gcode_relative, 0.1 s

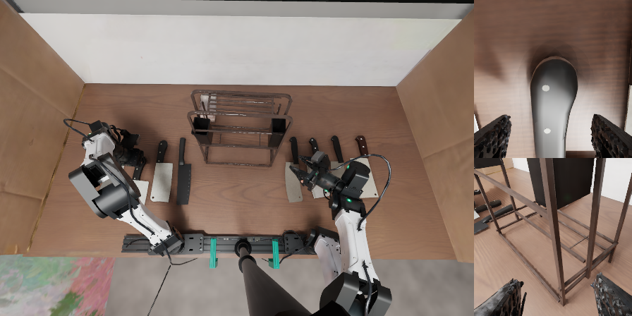R 261 -180 195, 63 73 -26, 75 -66 -2, 45. L 319 448 49, 11 -5 -99, -9 -99 4, 58. Camera -8 39 895, 38 -1 -93, 0 -100 1

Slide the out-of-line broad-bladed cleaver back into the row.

T1 G91 G1 X0.0 Y0.0 Z0.0 A0.0 B0.0 C0.0 S45.7
T2 G91 G1 X-3.0 Y0.2 Z0.3 A0.0 B0.1 C0.4 S57.8
